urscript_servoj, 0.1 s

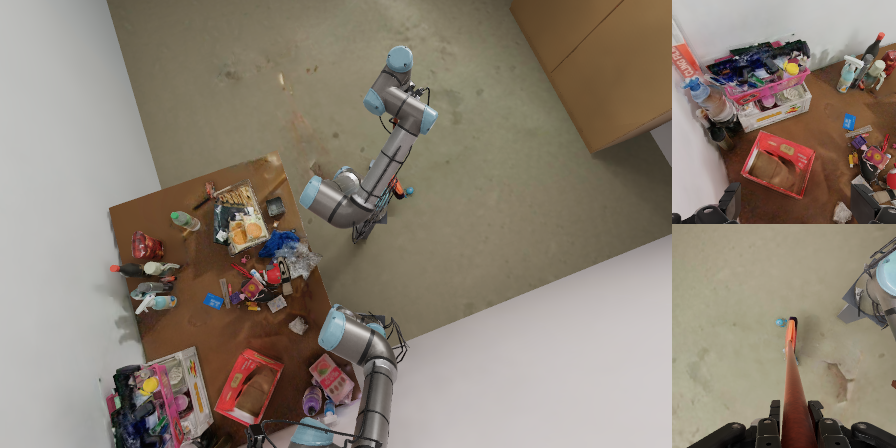R joints -31 -120 87 -68 -94 -70, -38 -588 1282, -15 -12 -98, 77 61 -19, 26. L joints -24 -91 -29 -138 65 -116, 370 529 1496, 46 0 -89, 1 -100 0, 87. Camera 162 122 2456, 1 -19 -98, -100 -5 0
servoj([-0.5472, -2.1009, 1.5258, -1.1808, -1.6371, -1.2166]) # right
rq_move(180) # right
servoj([-0.4118, -1.5869, -0.5115, -2.4047, 1.1281, -2.0322]) # left
rq_move(0) # left

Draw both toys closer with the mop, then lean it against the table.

servoj([0.0246, -2.0004, 1.4644, -1.1493, -1.7467, -0.6010]) # right
rq_move(255) # right
